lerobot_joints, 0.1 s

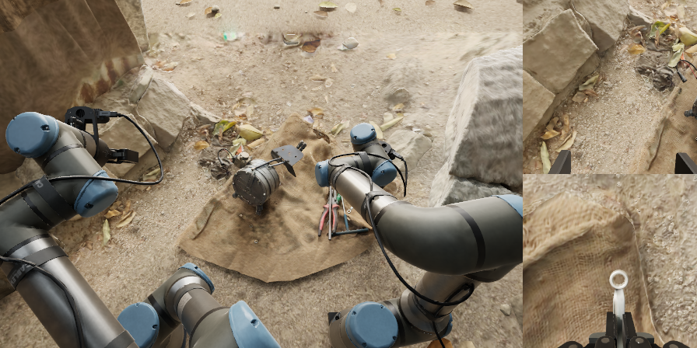R joints -80 -100 -117 -61 70 66, 486 -441 107, -7 -38 -92, -81 -52 27, 8. L joints -45 -54 -110 -86 71 41, 374 355 454, 49 -1 -87, -1 -100 0, 87. Camera -112 -24 1110, 55 0 -83, -1 -100 -1
{"right_j1.pos": -79.9, "right_j2.pos": -100.4, "right_j3.pos": -116.6, "right_j4.pos": -61.1, "right_j5.pos": 70.3, "right_j6.pos": 66.5, "right_grip.pos": 9, "left_j1.pos": -45.4, "left_j2.pos": -53.5, "left_j3.pos": -109.6, "left_j4.pos": -86.1, "left_j5.pos": 71.1, "left_j6.pos": 41.2, "left_grip.pos": 100}

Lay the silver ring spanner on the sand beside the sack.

{"right_j1.pos": -83.4, "right_j2.pos": -102.8, "right_j3.pos": -115.1, "right_j4.pos": -62.0, "right_j5.pos": 66.0, "right_j6.pos": 51.8, "right_grip.pos": 0, "left_j1.pos": -45.4, "left_j2.pos": -53.5, "left_j3.pos": -109.6, "left_j4.pos": -86.1, "left_j5.pos": 71.1, "left_j6.pos": 41.2, "left_grip.pos": 100}
